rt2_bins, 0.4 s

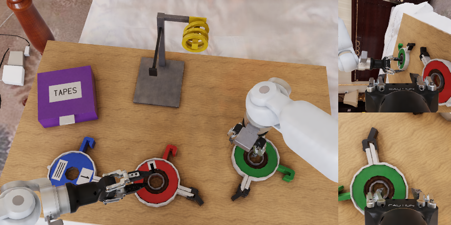R 530 -191 118, 0 0 -100, 45 90 0, 67. L 355 61 256, 45 -84 -29, -26 19 -95, 59. Camera 151 -32 1072, 44 7 -90, 17 -99 0

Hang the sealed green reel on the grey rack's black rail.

0 128 128 125 128 128 128 188 128 128 128 128 128 128 104
